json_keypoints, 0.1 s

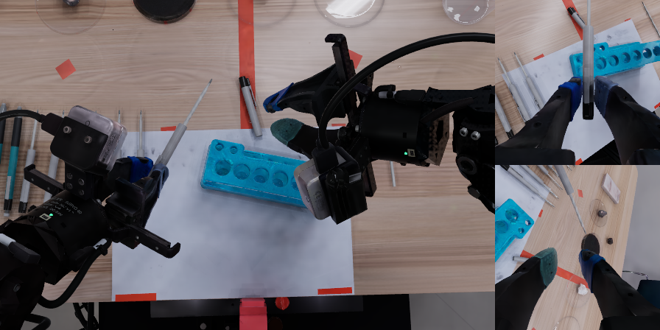R 272 -22 184, 23 80 -55, 67 27 69, 19. L 228 94 154, 49 -50 -71, -46 -84 28, 9. Camera 157 8 698, 13 -1 -99, -3 -100 0
{"right": {"points": [243.7, -119.1, 249.4, 258.3, -27.8, 170.4, 284.8, -17.2, 197.3]}, "left": {"points": [168.6, 154.3, 239.4, 220.8, 81.4, 158.3, 234.4, 106.2, 150.1]}}

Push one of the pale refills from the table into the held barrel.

{"right": {"points": [243.3, -115.1, 242.0, 258.9, -24.8, 162.1, 289.7, -17.5, 186.2]}, "left": {"points": [152.3, 145.6, 221.0, 217.1, 89.6, 136.3, 224.1, 107.8, 132.1]}}
